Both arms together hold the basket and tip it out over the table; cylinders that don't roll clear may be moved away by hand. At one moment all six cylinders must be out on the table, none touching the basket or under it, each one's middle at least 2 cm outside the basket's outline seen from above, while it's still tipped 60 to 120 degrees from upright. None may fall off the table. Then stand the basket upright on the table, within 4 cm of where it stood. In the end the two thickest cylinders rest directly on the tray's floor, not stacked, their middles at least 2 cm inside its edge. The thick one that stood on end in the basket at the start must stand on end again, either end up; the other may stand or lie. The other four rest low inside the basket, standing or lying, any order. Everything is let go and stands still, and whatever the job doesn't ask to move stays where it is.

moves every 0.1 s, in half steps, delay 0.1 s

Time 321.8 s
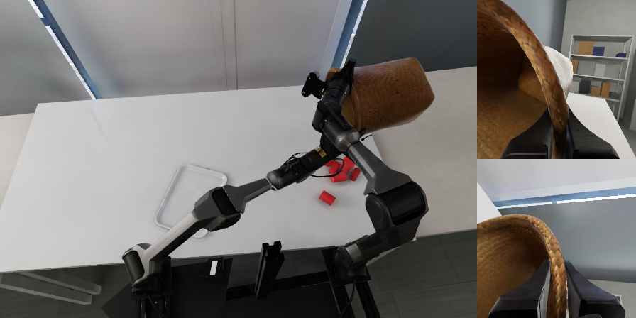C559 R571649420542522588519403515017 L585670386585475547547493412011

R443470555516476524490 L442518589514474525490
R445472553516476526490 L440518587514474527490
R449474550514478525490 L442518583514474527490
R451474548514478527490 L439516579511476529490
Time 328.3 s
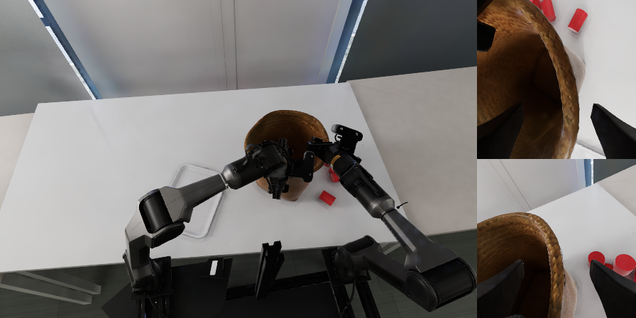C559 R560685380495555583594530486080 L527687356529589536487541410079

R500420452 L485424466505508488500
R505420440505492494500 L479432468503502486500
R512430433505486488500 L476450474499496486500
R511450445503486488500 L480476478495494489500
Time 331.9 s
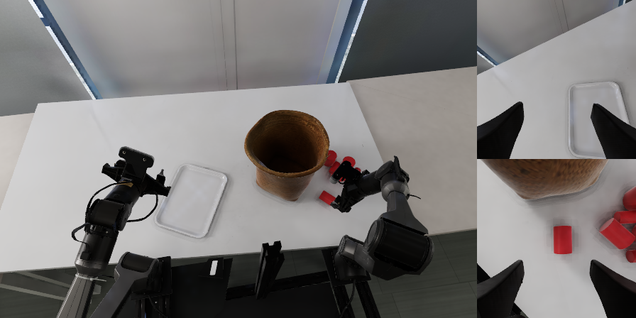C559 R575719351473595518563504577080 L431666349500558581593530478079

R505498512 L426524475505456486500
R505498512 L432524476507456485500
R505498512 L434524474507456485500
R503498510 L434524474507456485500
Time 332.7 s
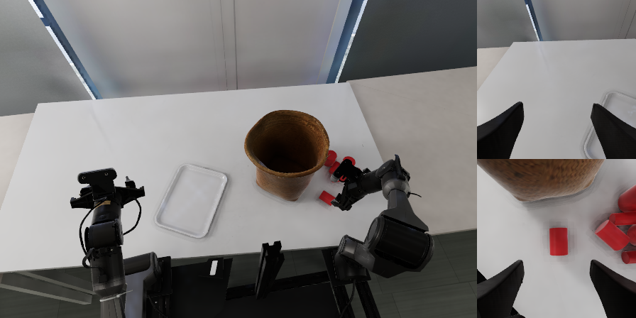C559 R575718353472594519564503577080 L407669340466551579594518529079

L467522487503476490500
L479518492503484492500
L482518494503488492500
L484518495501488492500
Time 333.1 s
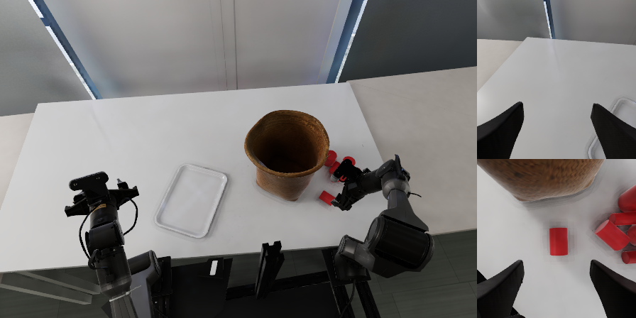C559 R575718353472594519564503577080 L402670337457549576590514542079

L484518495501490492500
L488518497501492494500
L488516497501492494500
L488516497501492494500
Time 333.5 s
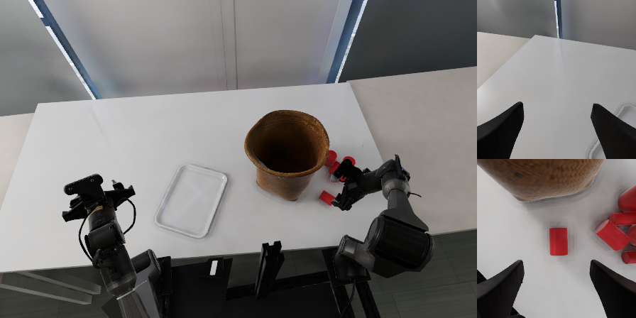C559 R575718353472594519564503577080 L399671336453549573587511548079

L488516497498492496500
L494516499
L498514502
L500514502
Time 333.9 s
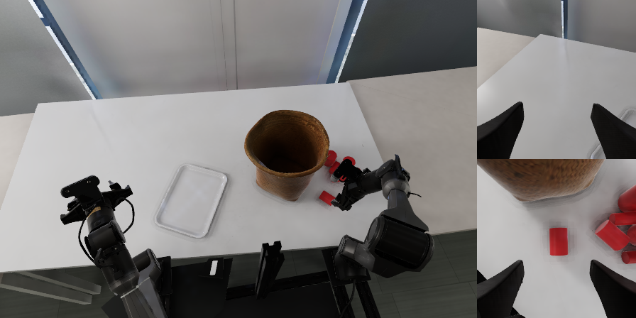C559 R575718353472594519564503577080 L397671335450549572585509553079

L502514502
L502514504
L502514504
L502512502
L500508502
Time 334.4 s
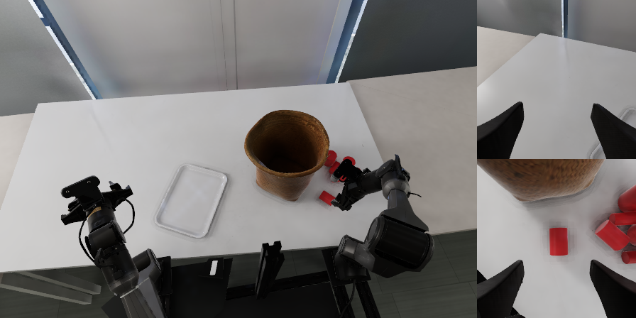C559 R575718353472594519564503577080 L397672335451549572585509552079

L500506502
L500504502
hold
hold
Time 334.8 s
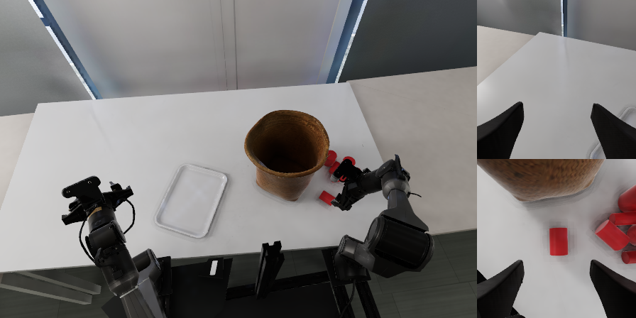C559 R575718353472594519564503577080 L397673335451550571585509552079

hold
hold
hold
hold
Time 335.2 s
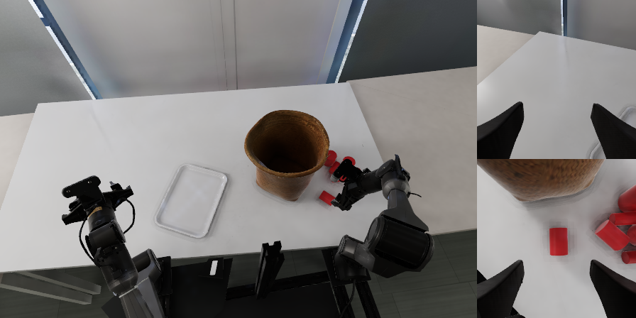C559 R575718353472594519564503577080 L397673335451550571585509552079

R497514506500498500486
R493526509500498500486
R489546515502496498492
R481562514
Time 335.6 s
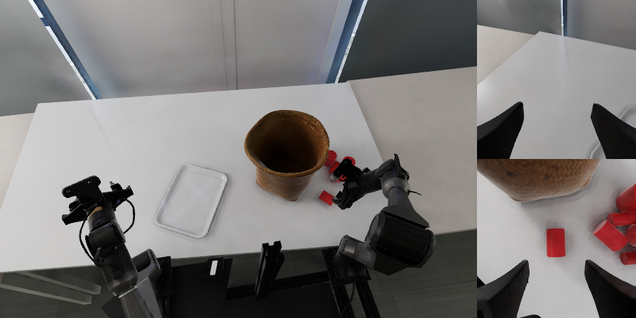C559 R575720354473594520564502577067 L397673335451550571585509552079

R483548507
R485546507
R486544505
R484546503
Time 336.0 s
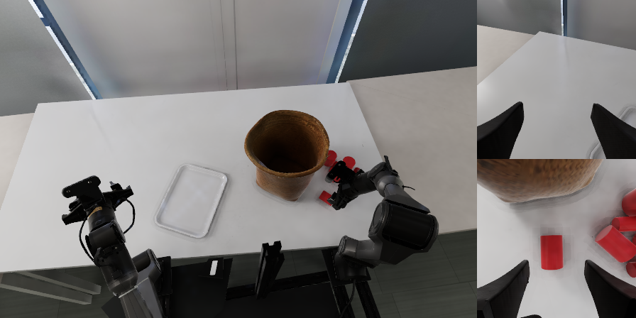C559 R573729357473594520564501577067 L397673335451550571585509552079

R488534501
R488528499
R488526497
R486526495
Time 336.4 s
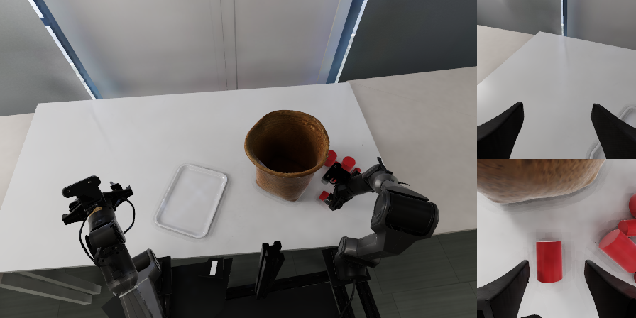C559 R572733359474594521564501577067 L397673335451550571585509552079

R489526493
R489524493
R489524493
R489522493
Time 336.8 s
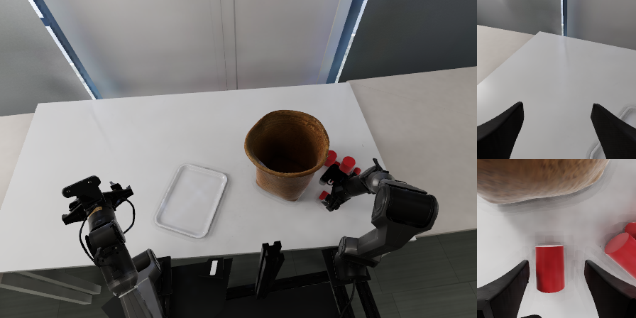C559 R571736359473594521564501577067 L397673335451550571585509552079

R491518491
R493512489
R493508489
R493506487496494502500
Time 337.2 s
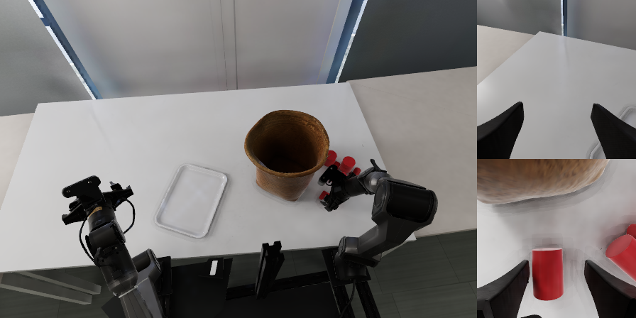C559 R571738360474594522564500577067 L397673335451550571585509552079

R493506487496496502500
R493506487
R493504489
R495504491
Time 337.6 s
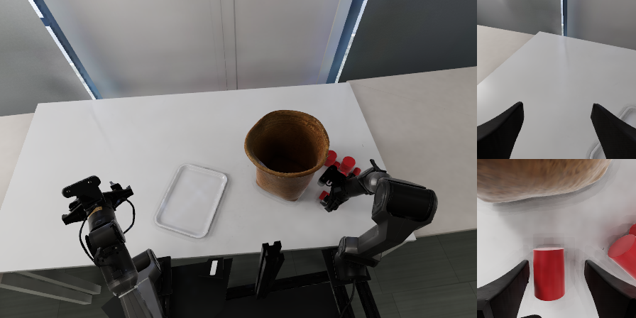C559 R571738359474594521563501577067 L397673335451550571585509552079

R497502494
R496502496
R496500498
hold
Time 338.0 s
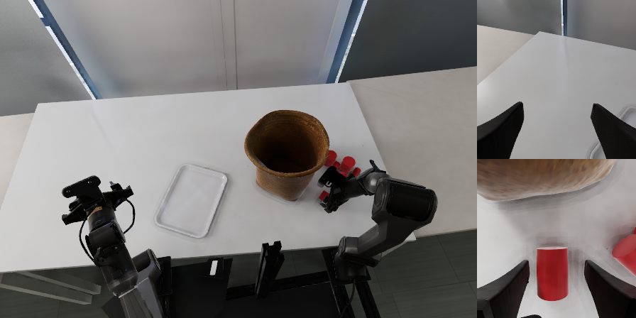C559 R571738359473594520563501578067 L397673335451550571585509552079

R500500500500500500460
R500500500500500500460
R500500500500500500460
R500500500500500500467
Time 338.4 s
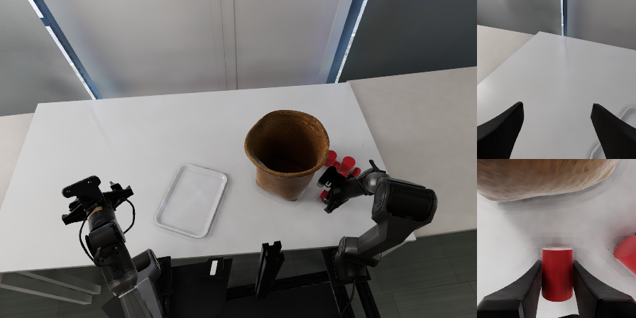C559 R570738359473594520562502578034 L397673335451550571585509552079

R500500500500500500467
R500500500500500500467
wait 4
R506472503504500500490
R510444505508500503490
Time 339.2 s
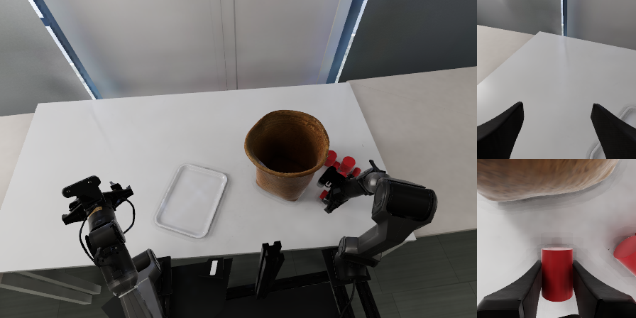C559 R570738358472594520562502578034 L397673335451550571585509552079

R517402510516502499490
R528372519523504494490
R532358521525506488490
R532356519525508486490
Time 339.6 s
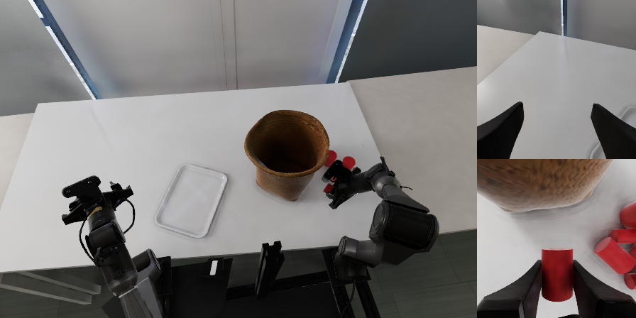C559 R572721360473592528562494578034 L397673335451550571585509552079

R525354514526510484490
R519352512528510482490
R505350511530510485490
R493348509531508487490
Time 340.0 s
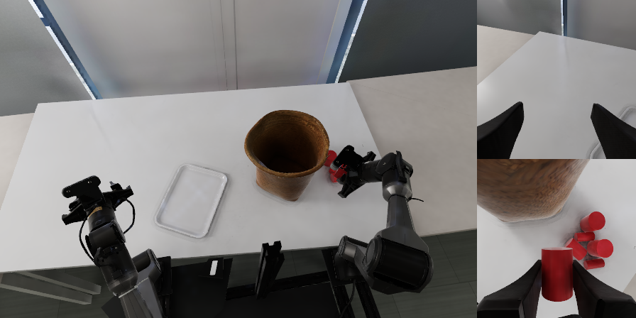C559 R575699362482589541564479574034 L397673335451550571585509552079

R473352512529504493490
R461354514529500495490
R438372524524494502490
R421386535520490506490
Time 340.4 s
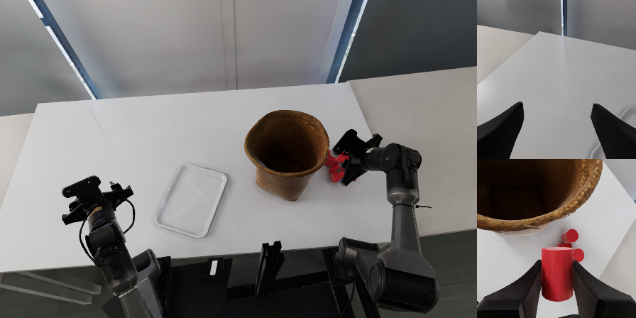C559 R568677365484584552562467571034 L397673335451550571585509552079

R416426543509490507490
R421460549500490504490
R427488552494490501490
R452492540498494502490
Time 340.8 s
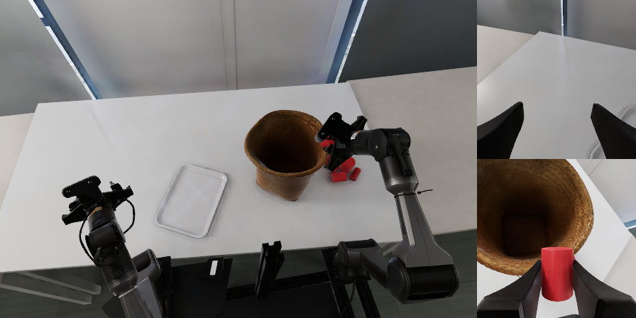C559 R554670371477583551556469577034 L397673335451550571585509552079

R456508540494496499490
R454514544494496495490
R443526553492494495490
R462516541
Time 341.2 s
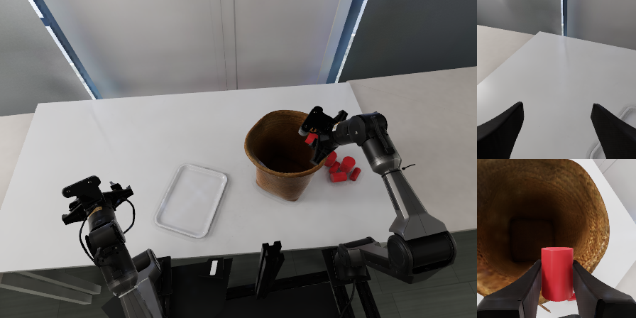C559 R546675376477588541552475582034 L397673335451550571585509552079

R468524539498500496490
R468532539497500494490
R464548545493498489490
R470532537497498494490
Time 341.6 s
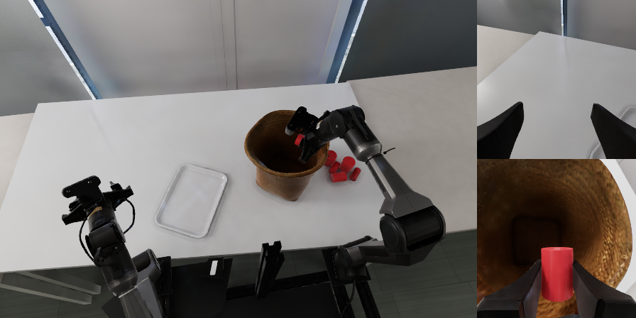C559 R541682379480592535550479584034 L397673335451550571585509552079

R477538530497500492490
R480546526495500491490
R482560526491500489490
R484570521489498489490
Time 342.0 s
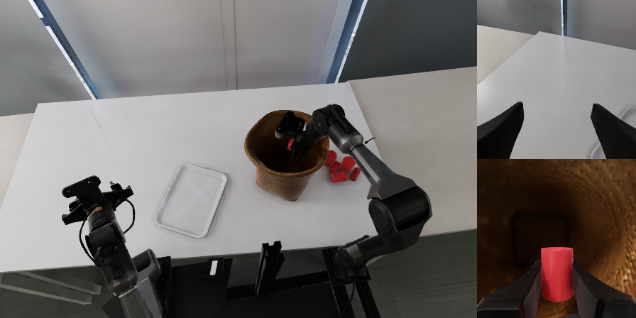C559 R538693381486595526547483586034 L397673335451550571585509552079

R489574515487498487490
R493566509489498489490
R500570502489500487490
R504574498487500487490
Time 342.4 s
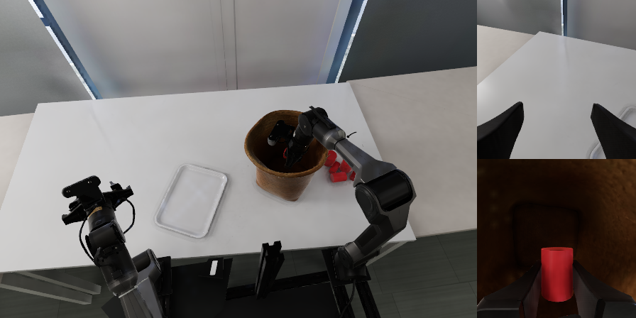C559 R537706381493599515545490589034 L397673335451550571585509552079

R504568498489500489490
R506570499489498489490
R506566501491498489490
R506560501493498489490
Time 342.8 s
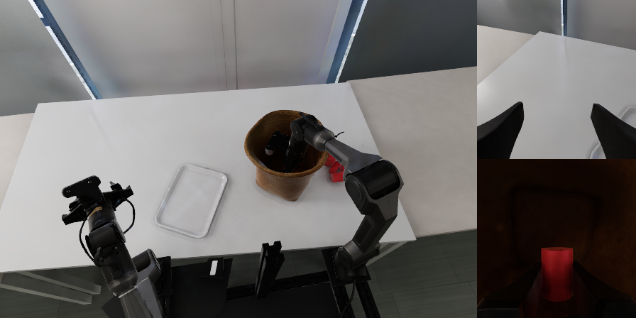C559 R538719379501600503543497590034 L397673335451550571585509552079

R504538504499498494490
R503530506500500496490
R501526508502500496490
R501526508500500496490
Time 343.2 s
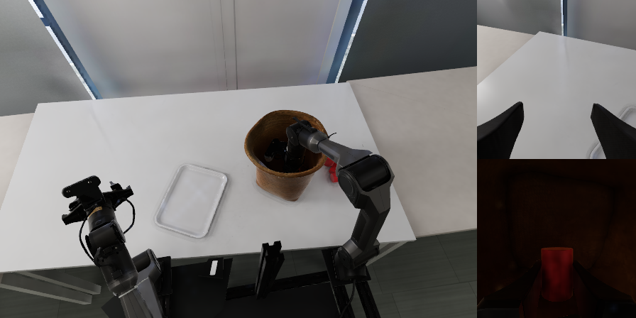C559 R539726377505600499543499590034 L397673335451550571585509552079

R501524508
R501520508
R501516510502500498490
R501516510
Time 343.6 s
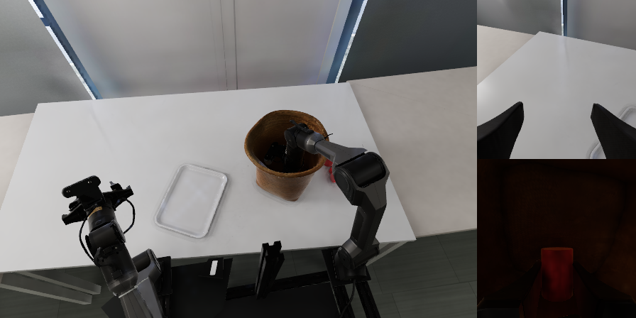C559 R540730377507600497543500590034 L397673335451550571585509552079

R501514510
R499512512504498498490
R499506512
R499502512
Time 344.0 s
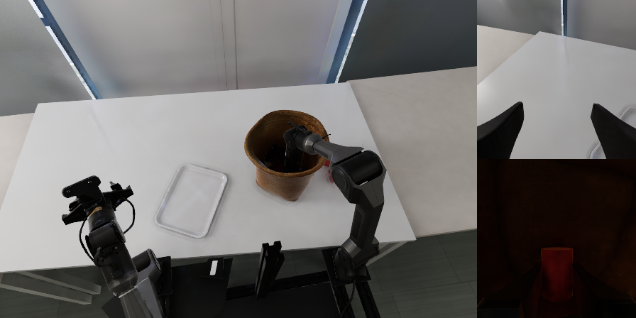C559 R540733376509599495542501591034 L397673335451550571585509552079

R497498512
R497498512
R497496512
R497496510
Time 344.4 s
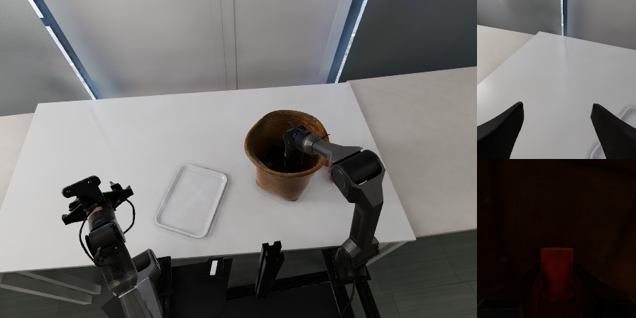C559 R540733377509599495542500591034 L397673335451550571585509552079

R497498508
R499498506
R500498504
hold
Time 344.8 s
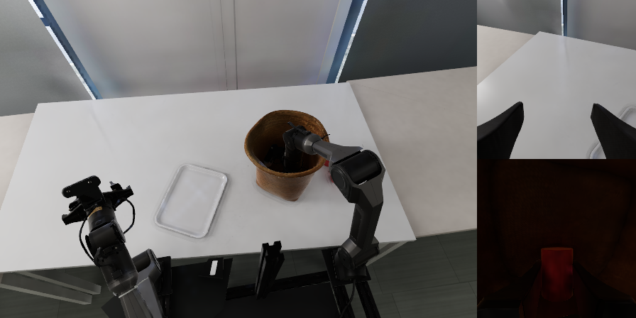C559 R540733377509600497542499591034 L397673335451550571585509552079

hold
hold
R500496500500500500540
R500496500500500500540
R498492500500500500533
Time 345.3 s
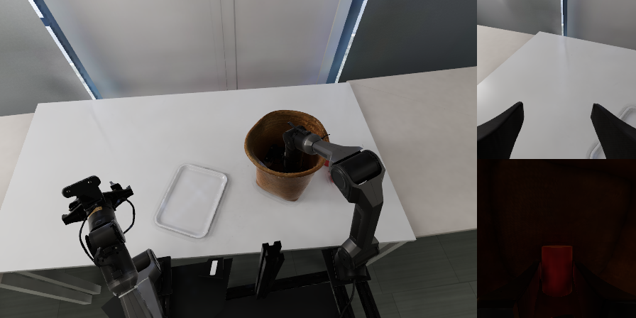C559 R540733377509600497542499591059 L397673335451550571585509552079

R498488502500500500514
R498474504504502504500
R498460502505504507500
R491430505513506511500
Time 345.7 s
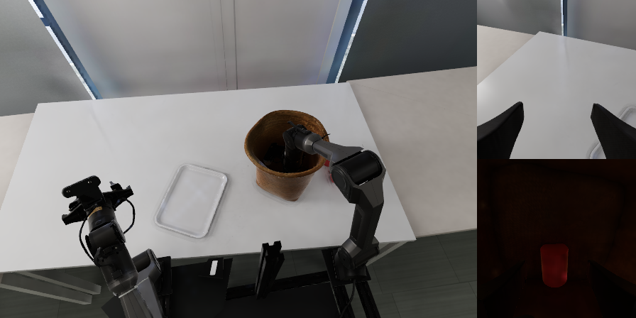C559 R539731379508600499542498591073 L397673335451550571585509552079

R487410509517508514500
R485392515522508518500
R484384517524506520500
R491380515526506520500
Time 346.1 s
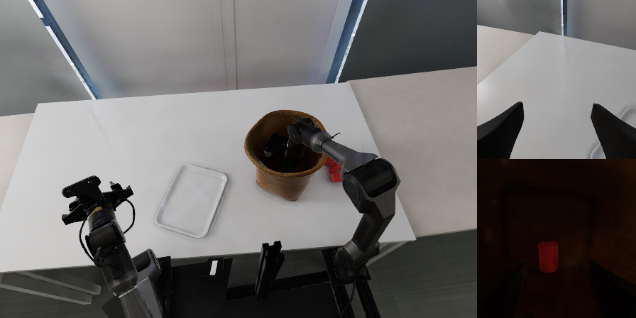C559 R537717381501599511544490589073 L397673335451550571585509552079

R497376514526504520500
R511372511528504519500
R521370510528502519500
R541372512529504515500
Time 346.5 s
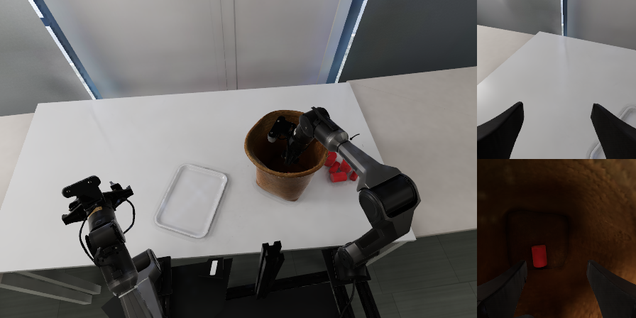C559 R537694385489595530547479585073 L397673335451550571585509552079

R555374513527504512500
R577386519525506510500
R590396526523508508500
R589426532517510508500
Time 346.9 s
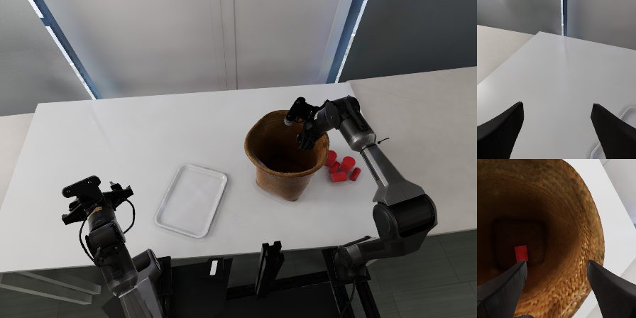C559 R546677388485589543551469580073 L397673335451550571585509552079

R583450536514510505500
R577468535512510505500
R552480525508506505500
R549502533504504504500
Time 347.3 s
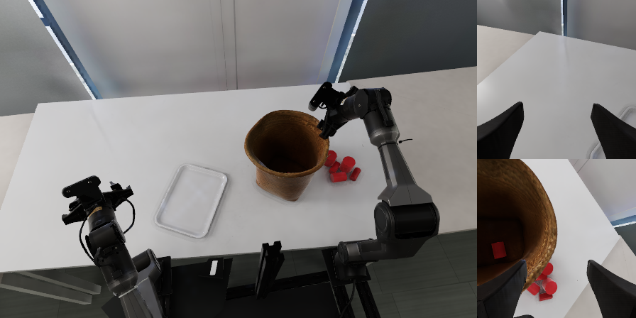C559 R561668394487584552557464573073 L397673335451550571585509552079

R552520543504504504500
R564530552502506504500
R547524540502506504500
R539540532497504506500
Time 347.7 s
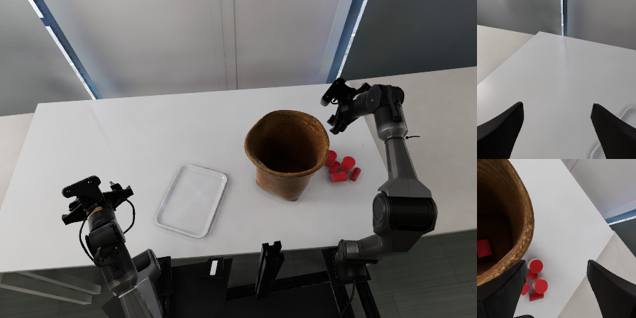C559 R569671399487584553559464572073 L397673335451550571585509552079

R536552527495502506500
R541570530491500505500
R530558521491500505500
R525564514489500507500
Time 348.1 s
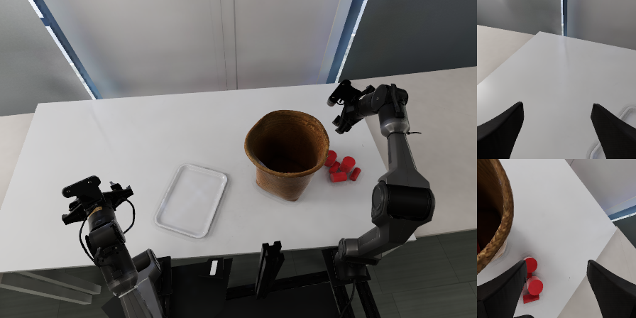C559 R575678404486585551561467572073 L397673335451550571585509552079

R523572508487500507500
R525588508485498509500
R520568506489498507500
R514568499487498507500
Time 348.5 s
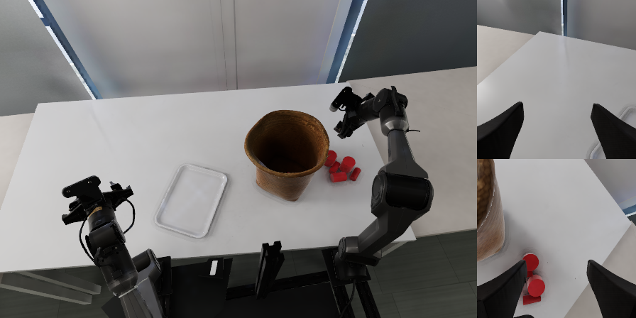C559 R579689405483588545561473575073 L397673335451550571585509552079

R512574495487498509500
R515588491483498510500
R513572493485500509500
R509572489485498509500
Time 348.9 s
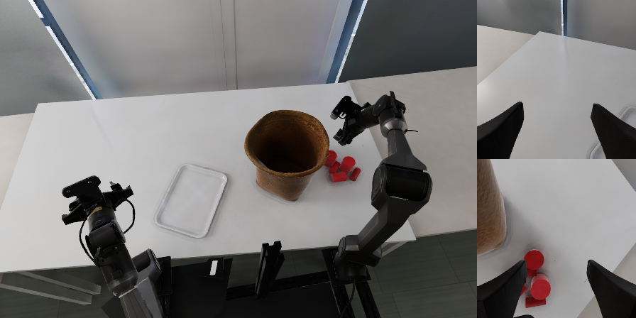C559 R581702404479591536560482578073 L397673335451550571585509552079

R506576482485498511500
R506584478483498512500
R506570482487498511500
R504560482489498509500
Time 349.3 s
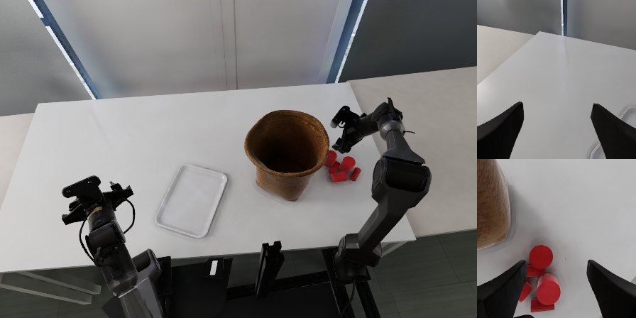C559 R582713401474592528559491580073 L397673335451550571585509552079

R501550484491500507500
R502548482489500507500
R501542484491500507500
R501536484491500507500
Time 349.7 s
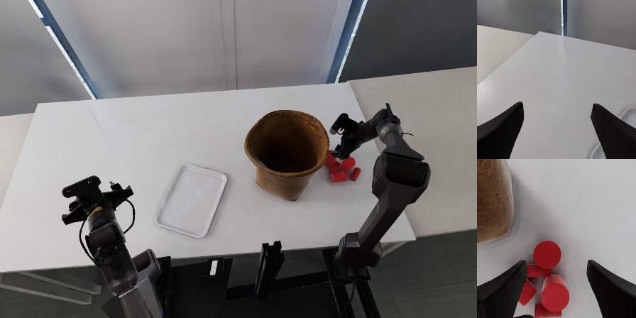C559 R582719398472593524558496582073 L397673335451550571585509552079

R501532488493502507500
R501528488493502505500
R501526488495502506500
R499526488495502506500
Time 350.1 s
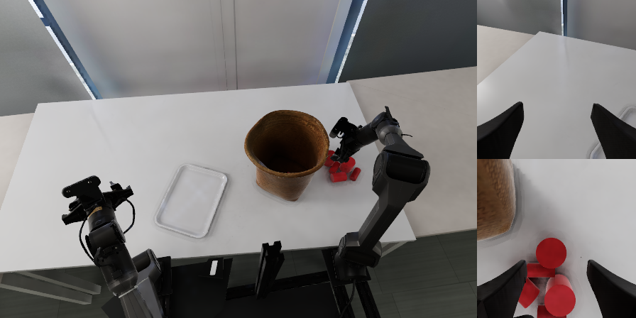C559 R582722397471593522557499582073 L397673335451550571585509552079

R499526490493502505500
R501522492495502506500
R501516492495502506500
R501510494
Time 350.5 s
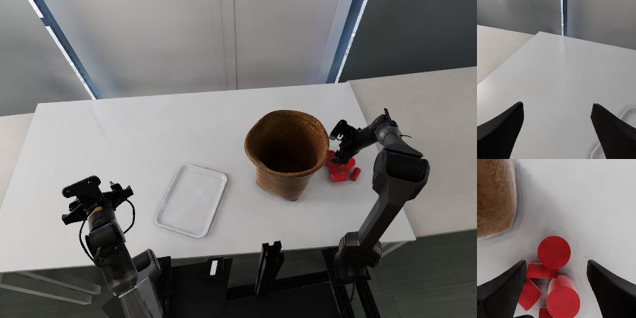C559 R582725396469593520557501582073 L397673335451550571585509552079

R501508494
R501508494
R501508494
R498506496
